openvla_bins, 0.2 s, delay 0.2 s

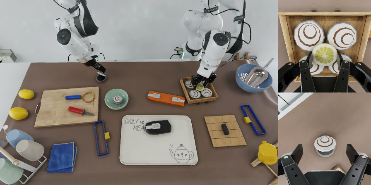R -243 -144 1077, 23 27 93, 80 50 -34, 85. L 363 -37 1068, -1 59 81, -99 13 -10, 57. Camera 891, 1 -58 -81

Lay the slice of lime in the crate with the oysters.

128 128 128 128 128 128 244 128 129 128 127 129 128 49
